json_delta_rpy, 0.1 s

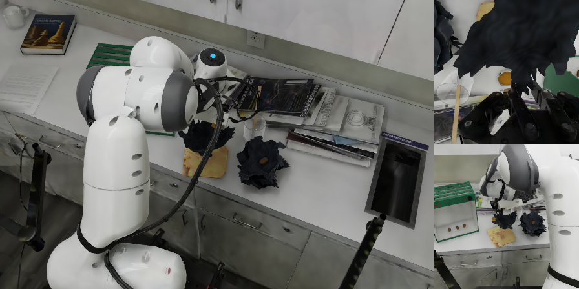R 643 174 174, 16 16 -97, -29 95 10, 31. Camera -135 -285 1227, 52 28 -80, 47 -88 0

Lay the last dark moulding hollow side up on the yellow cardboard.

{"arm": {"position": {"x": -0.3, "y": 1.3, "z": -7.7}, "rotation": {"roll": -0.2, "pitch": 0.1, "yaw": 0.0}, "grip": 0.00}}
